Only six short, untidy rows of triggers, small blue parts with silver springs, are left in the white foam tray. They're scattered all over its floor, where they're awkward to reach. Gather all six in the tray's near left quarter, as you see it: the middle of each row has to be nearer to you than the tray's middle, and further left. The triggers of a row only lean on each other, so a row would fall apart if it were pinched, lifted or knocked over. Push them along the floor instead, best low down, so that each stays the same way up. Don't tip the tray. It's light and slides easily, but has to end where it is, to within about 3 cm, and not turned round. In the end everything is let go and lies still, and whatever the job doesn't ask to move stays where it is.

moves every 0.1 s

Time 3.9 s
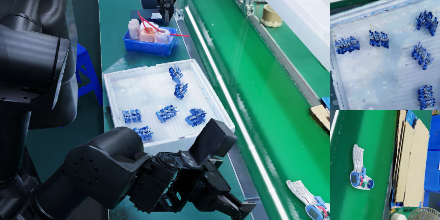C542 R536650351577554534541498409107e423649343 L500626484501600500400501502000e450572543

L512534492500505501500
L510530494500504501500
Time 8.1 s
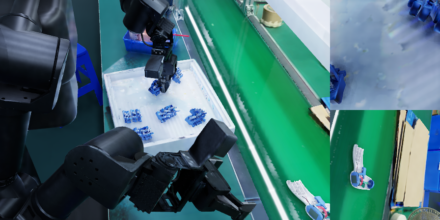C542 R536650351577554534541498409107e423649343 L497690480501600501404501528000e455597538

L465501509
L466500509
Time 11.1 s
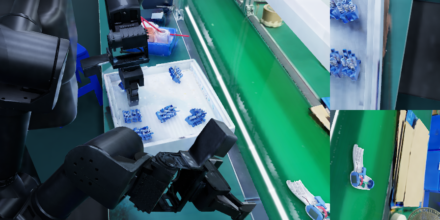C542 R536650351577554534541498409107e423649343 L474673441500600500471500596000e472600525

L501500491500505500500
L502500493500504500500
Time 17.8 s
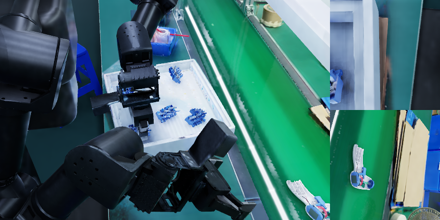C542 R536650351577554534541498409107e423649343 L481690425500600500474500597000e482610506

L492500535e481496534
L489500535500499501500
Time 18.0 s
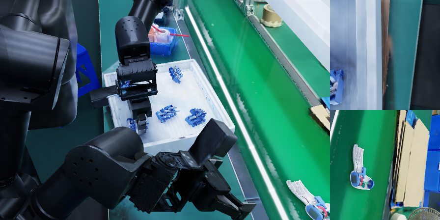C542 R536650351577554534541498409107e423649343 L479690432500600500474499597000e478609513

L489500535
L491500535
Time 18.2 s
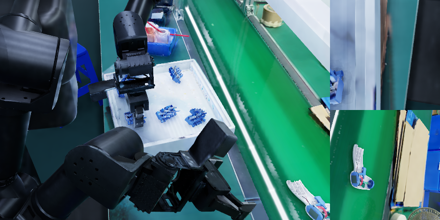C542 R536650351577554534541498409107e423649343 L477690439499600500473500596000e474607519

L491500536
L491499536
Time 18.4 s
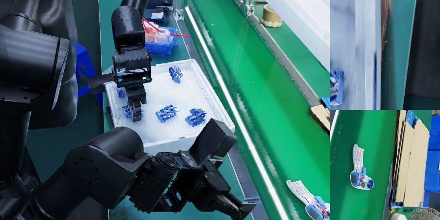C542 R536650351577554534541498409107e423649343 L475690446499600500474500596000e470604525

L491499533
L492500531
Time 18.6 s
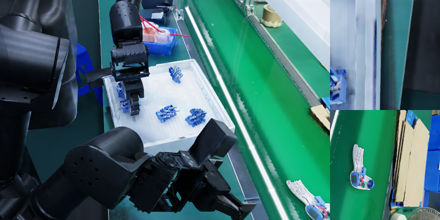C542 R536650351577554534541498409107e423649343 L473690452499600500474500596000e465601530

L494500524
L496499518
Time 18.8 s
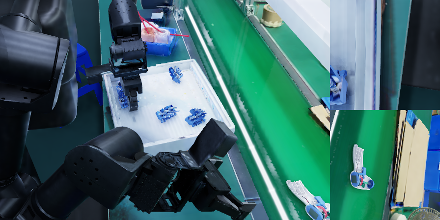C542 R536650351577554534541498409107e423649343 L471690457499600501473499596000e462599533

L499496505
L502493496
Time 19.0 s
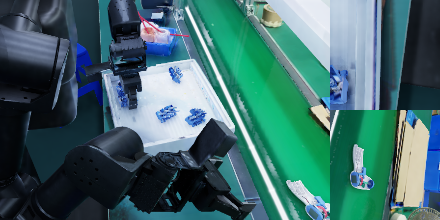C542 R536650351577554534541498409107e423649343 L471690458499600501473499596000e460599534

L507478491500498499500
L511464489
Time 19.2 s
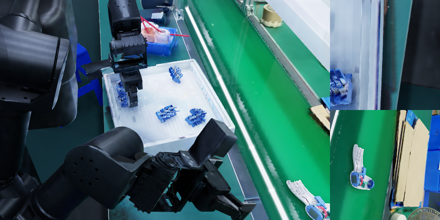C542 R536650351577554534541498409107e423649343 L472687456499600501472498596000e461598534

L526461482499496499500
L539464477499494498500e520495487
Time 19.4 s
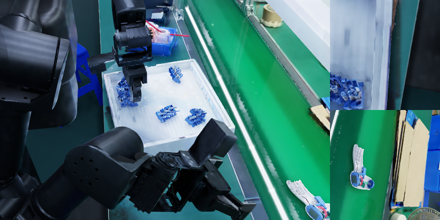C542 R536650351577554534541498409107e423649343 L477677452498600501468498595000e465596532

L542476478499495497500e521499484
L537488480499496499500
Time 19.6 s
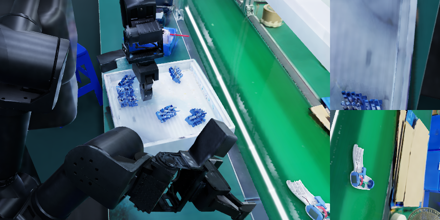C542 R536650351577554534541498409107e423649343 L485673448499600500465499594000e470595529

L533494484500496499500
L524495490500497498500
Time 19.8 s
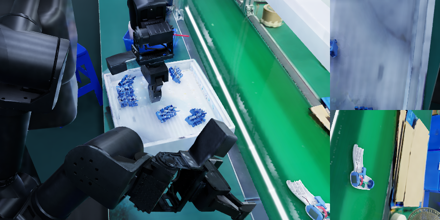C542 R536650351577554534541498409107e423649343 L491672445499600500462499593000e473595526

L518499492500497499500
L517501491
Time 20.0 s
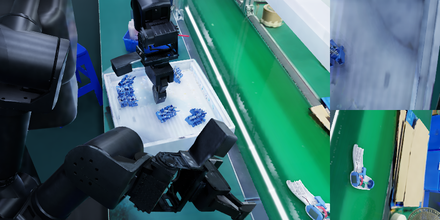C542 R536650351577554534541498409107e423649343 L494672443500600501460499592000e475595524

L516501491500498500500
L513501493
